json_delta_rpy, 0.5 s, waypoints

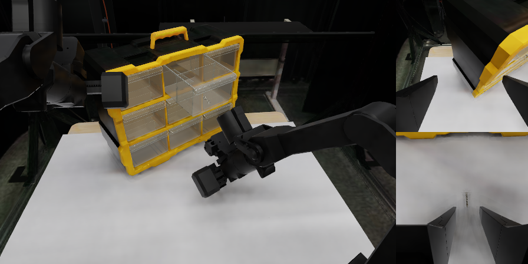R 337 -51 34, 48 28 -83, 51 -86 0, 30. L 351 225 272, 77 0 -64, -1 -100 -1, 85. Camera -106 40 538, 78 -7 -62, -8 -100 0

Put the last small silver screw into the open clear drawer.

{"right": {"position": {"x": 17.9, "y": 11.7, "z": -22.8}, "rotation": {"roll": 0.1, "pitch": 0.0, "yaw": -0.1}}, "left": {"position": {"x": 0.0, "y": -0.1, "z": 0.1}}}
